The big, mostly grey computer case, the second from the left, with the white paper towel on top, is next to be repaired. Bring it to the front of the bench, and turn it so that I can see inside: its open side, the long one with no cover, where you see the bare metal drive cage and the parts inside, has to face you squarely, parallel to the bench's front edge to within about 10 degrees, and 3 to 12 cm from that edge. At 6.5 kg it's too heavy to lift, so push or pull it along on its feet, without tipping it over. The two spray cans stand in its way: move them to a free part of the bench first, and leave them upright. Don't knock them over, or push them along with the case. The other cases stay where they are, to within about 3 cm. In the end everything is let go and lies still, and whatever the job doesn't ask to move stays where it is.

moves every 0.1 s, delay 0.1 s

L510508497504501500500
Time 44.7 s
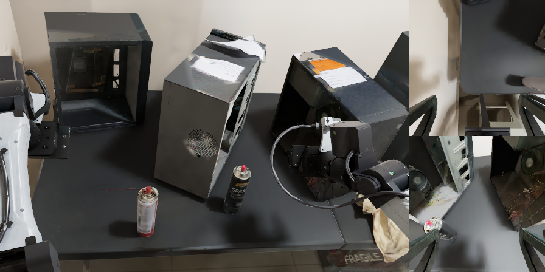C543 R584645397491559581599501511098 L433643376493589544599502513098

L521516494508503500500
L531521490512504500500
L534516492516504501500
L532514496518503501500
L519507502514500500500
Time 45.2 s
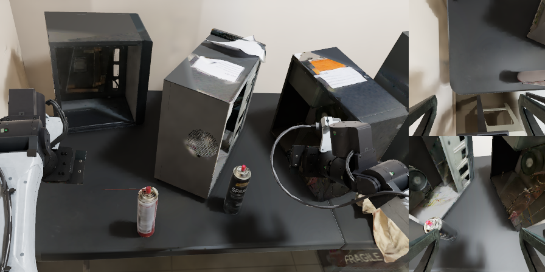C543 R584645397491559581599501511098 L443653370497586551600500506098

L517508504514499500500
L520510503515499500500
L529520498516501500500
L518508499514499500500
L516505502515497499500
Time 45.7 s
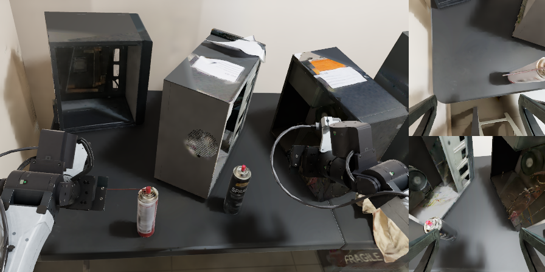C543 R584645397491559581599501511098 L455661366502578562600500498098

L518507503516496499500
L528519498515499499500
L515510500512497499500
L512505502515494498500
L515507502516493498500
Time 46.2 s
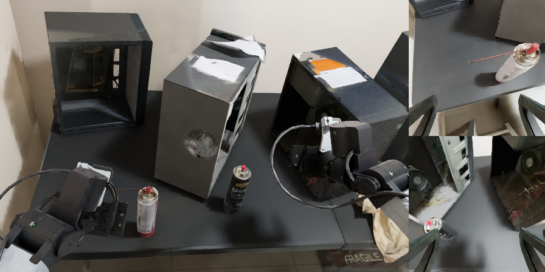C543 R584645397491559581599501511098 L466668363507569572600500491098

L526515497517498498500
L513507501514494498500
L510505503516491497500
L514505502517492496500
L522512497517496496500
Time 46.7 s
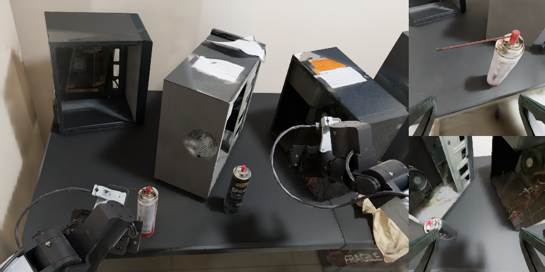C543 R584645397491559581599501511098 L476676360510559580599502486098

L513506500515493496500
L509501503514492495500
L508499504513492495500
L509502502512494496500
L508502501510495496500
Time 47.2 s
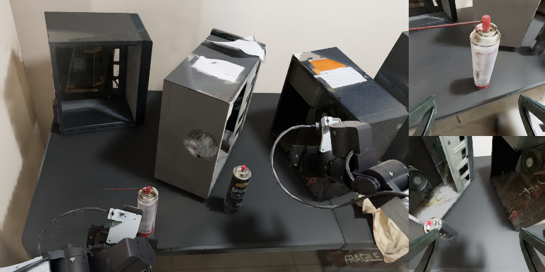C543 R584645397491559581599501511098 L485682357513549586599502484098

L506501501509495496500
L504499502508496496500
L503499502508496497500
L503500501507497498500
L503500500507497498500
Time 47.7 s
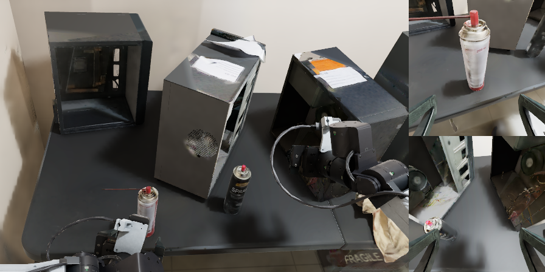C543 R584645397491559581599501511098 L489685357514542590599501484098

L503501500506497499500
L500499501505497499500
L498497502504497499500
L496496502504497499500
L496497502503497499500
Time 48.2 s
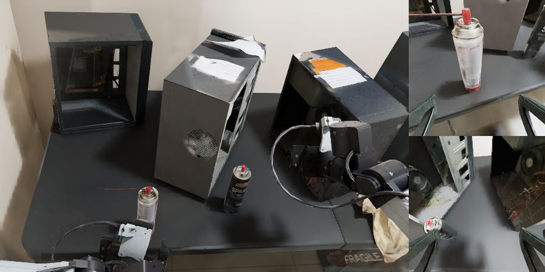C543 R584645397491559581599501511098 L491686356514540591599501484098

L495498502503497500500
L495498501503497500500
L496498501502498500500
L497499501
L498500501
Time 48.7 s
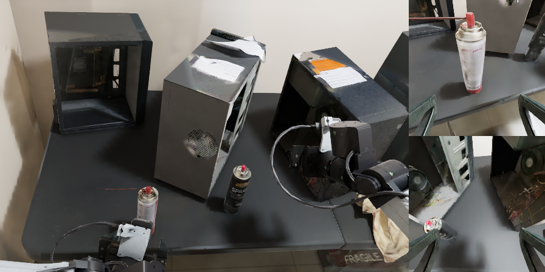C543 R584645397491559581599501511098 L490685356513538592599500486098

hold
hold
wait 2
L501504512
L501509523
L503512535500502500492
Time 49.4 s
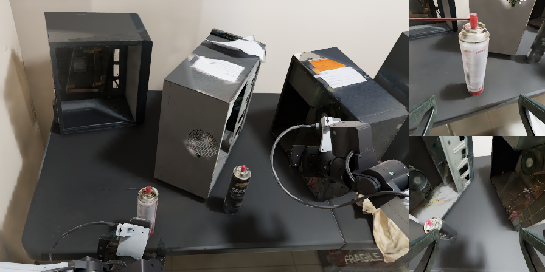C543 R584645397491559581599501511098 L488686359510537593599501489098

L513510538500506499492
L520505536500509498495
L525498532501511496494
L525492528503511494494
L523489525503510494500
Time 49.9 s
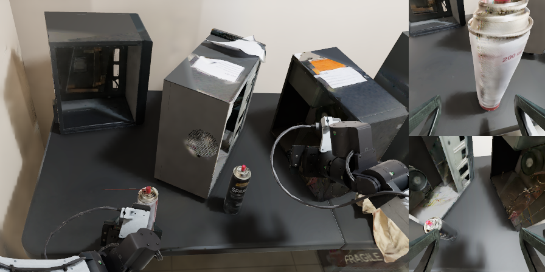C543 R584645397491559581599501511098 L486694372503541591600506494086

L521488521503508495500
L520488519503507495500
L519486514504507495500
L517487513503506495500
L515487512503505495500
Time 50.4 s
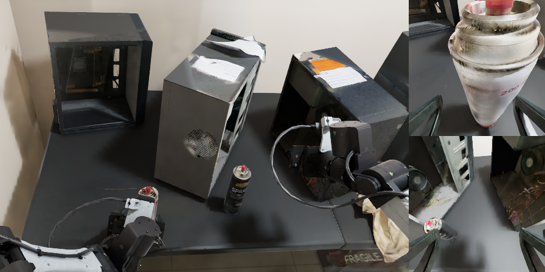C543 R584645397491559581599501511098 L488694378507540591599505490085

L514489513502505496500
L514490514502505496500
L514490514502505496500
L514490512502505496500
L513489509502504496500
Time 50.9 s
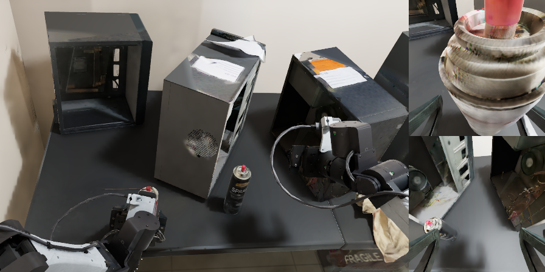C543 R584645397491559581599501511098 L489694381508540591599505490085

L513489506502504496500
L512490506502504497460
L511491505502504497460
L511491505502504497472
L509492504502503497490
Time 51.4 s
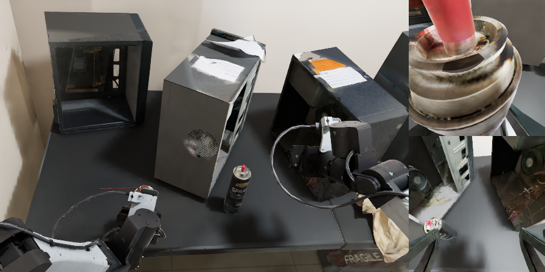C543 R584645397491559581599501511098 L490693382509539591599504488047

L507492504502502497490
L505492503502501497491
L503493503502500498490
L501494502
L500496501
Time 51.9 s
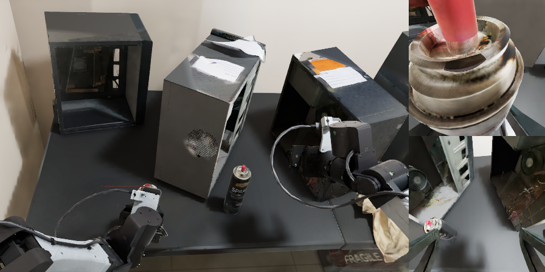C543 R584645397491559581599501511098 L492692383512539591599502486047

L499498501
L499498500
hold
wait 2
L497491501
L496482503
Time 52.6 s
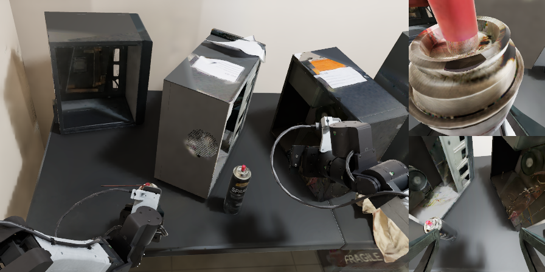C543 R584645397491559581599501511098 L492691383513538592599502486047

L483481510500498500490
L472488516499496501490
L469501516496497503490
L472508515495499504490
L474507517496500503490
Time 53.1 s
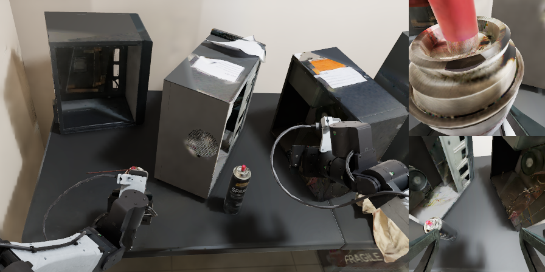C543 R584645397491559581599501511098 L482684389505535594600500495047

L472505520497500502490
L472505523497500501490
L474502524499501500490
L475499525500501499490
L475498525501501499490
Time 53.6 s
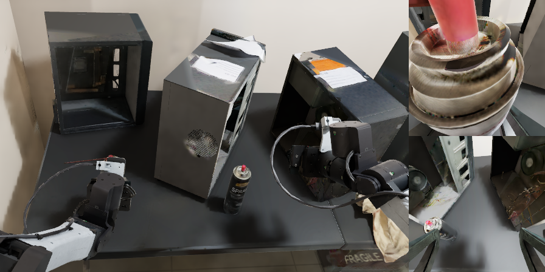C543 R584645397491559581599501511098 L466686398495539592600502505047

L475497526502501499490
L475497526502501499490
L474497526502500499490
L473497527502500499490
L473497527502500499490
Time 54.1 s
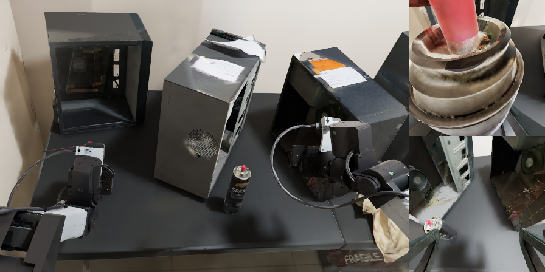C543 R584645397491559581599501511098 L451686408488539591599502513047

L472498527502500499490
L472498527502500500490
L472499527501499500490
L471499527501499500490
L471499526501499499490
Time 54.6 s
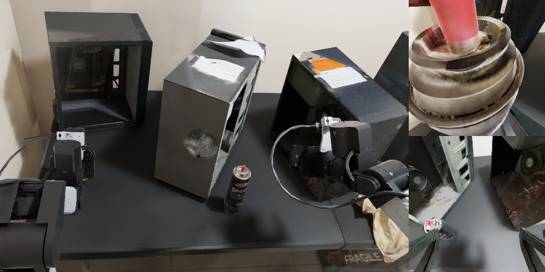C543 R584645397491559581599501511098 L436686419480539590598502521047

L471501525501499499490
L482503517
L487508515500501499490
L490510513500501499490
L489510514
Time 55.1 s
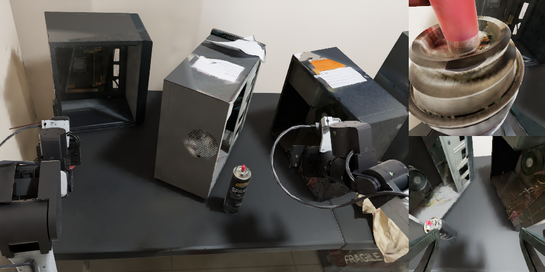C543 R584645397491559581599501511098 L425686426475538589596502526047

L489508512500501499490
L492505510
L498506508
L502510505501503500490
L504514503501503499490
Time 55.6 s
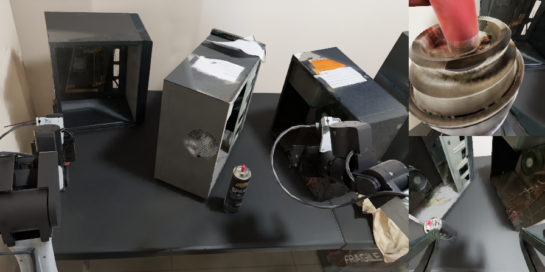C543 R584645397491559581599501511098 L420688430473538588596501529047

L504515502500503499490
L505515501500503499490
L505515500500503499490
L505514499500503499490
L505513498499503499490
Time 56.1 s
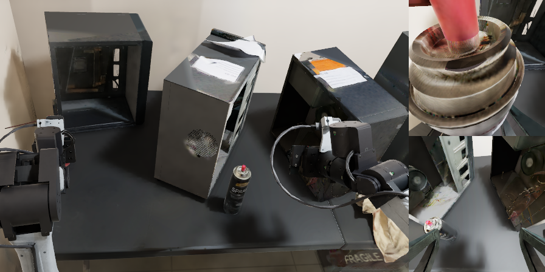C543 R584645397491559581599501511098 L420689431473537589596502529047

L506512497498503499490
L506513497498503499490
L506513497498503499490
L506513497498503498490
L505512497498503498490
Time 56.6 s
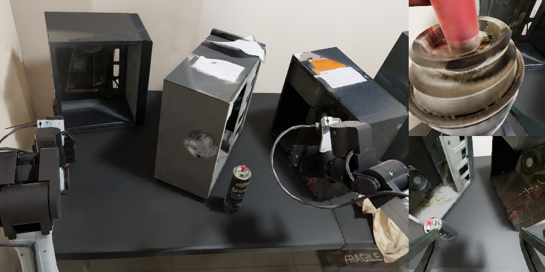C543 R584645397491559581599501511098 L420690431473537589596502528047

L504508498
L502503499
hold
hold
hold
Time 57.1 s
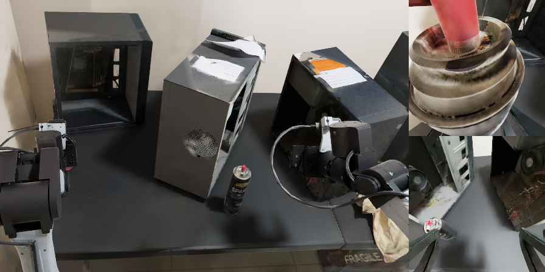C543 R584645397491559581599501511098 L421692431476538589597501526047

hold
L500500500500500500540
L501500500500500500540
L504498489499500500531
L507497478498500500507
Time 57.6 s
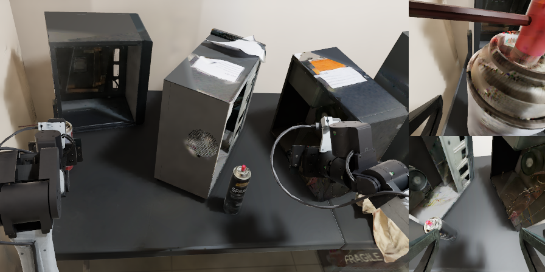C543 R584645397491559581599501511098 L421691431476536590597500526086

L510493465
L512482461
L510481465
L521490471498502500500
L531501474496504499500
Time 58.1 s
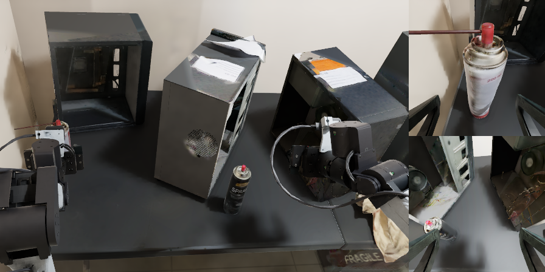C543 R584645397491559581599501511098 L424685419476533591597500526091

L537509476494504499500
L542509479495505499500
L540507482496504499500
L540508483496503498500
L526508487496501498500
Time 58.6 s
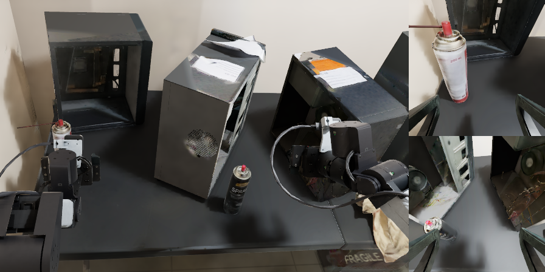C543 R584645397491559581599501511098 L440684412485533593599501515091

L526508487496500498500
L529508486497500499500
L538508484497502499500
L526507487497501499500
L523504488498499499500
